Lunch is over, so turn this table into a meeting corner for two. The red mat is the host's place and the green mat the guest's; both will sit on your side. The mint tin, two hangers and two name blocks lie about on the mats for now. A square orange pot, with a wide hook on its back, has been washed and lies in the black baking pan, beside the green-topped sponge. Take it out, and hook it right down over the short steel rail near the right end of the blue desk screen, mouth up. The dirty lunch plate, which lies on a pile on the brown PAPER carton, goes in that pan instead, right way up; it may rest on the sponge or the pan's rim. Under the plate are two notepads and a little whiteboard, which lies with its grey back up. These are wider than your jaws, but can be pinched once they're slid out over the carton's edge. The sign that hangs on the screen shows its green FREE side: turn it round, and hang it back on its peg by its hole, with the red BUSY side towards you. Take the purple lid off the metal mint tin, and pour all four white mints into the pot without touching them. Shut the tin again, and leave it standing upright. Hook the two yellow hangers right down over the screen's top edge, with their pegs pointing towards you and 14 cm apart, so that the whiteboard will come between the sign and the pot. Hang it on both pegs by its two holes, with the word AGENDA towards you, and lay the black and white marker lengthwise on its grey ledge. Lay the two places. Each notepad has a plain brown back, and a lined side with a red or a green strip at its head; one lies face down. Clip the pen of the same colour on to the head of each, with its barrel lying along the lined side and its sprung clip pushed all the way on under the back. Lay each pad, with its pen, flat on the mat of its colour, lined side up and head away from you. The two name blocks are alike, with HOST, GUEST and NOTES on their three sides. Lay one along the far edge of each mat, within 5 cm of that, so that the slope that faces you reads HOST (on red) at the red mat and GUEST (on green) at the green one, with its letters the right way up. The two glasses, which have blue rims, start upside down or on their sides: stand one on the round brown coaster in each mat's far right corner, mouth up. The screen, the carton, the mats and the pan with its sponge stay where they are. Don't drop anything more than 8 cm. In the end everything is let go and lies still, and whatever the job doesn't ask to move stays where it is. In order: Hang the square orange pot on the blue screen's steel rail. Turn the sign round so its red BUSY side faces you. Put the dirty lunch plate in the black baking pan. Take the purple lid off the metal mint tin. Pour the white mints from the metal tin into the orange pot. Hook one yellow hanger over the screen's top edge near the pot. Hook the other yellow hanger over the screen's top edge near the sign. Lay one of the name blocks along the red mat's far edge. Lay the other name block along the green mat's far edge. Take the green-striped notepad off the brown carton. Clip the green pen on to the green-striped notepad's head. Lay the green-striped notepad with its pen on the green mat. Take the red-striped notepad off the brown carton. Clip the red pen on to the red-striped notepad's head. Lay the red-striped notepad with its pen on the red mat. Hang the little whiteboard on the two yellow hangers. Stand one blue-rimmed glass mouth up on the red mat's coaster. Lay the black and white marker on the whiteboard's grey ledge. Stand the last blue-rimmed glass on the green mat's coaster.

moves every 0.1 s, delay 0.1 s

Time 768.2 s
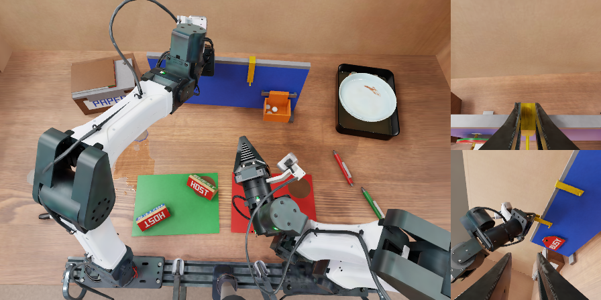C563 R512637325475483595528593524027 L484638395507544590600498493015

L502514501497501501490
L502515501
L502513501
L502510500
